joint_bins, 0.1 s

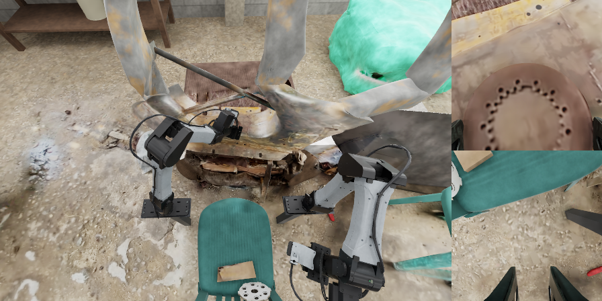R joints 165 81 58 -69 15 95, -201 -212 609, 10 23 -97, 94 -34 1, 24. L joints -40 114 61 9 -8 -11, 396 11 543, 64 -36 -68, -45 -89 4, 93. Camera -166 47 1362, 46 0 -89, -2 -100 -1

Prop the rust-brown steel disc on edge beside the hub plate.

128 128 128 128 128 128 63 123 112 117 117 126 124 155
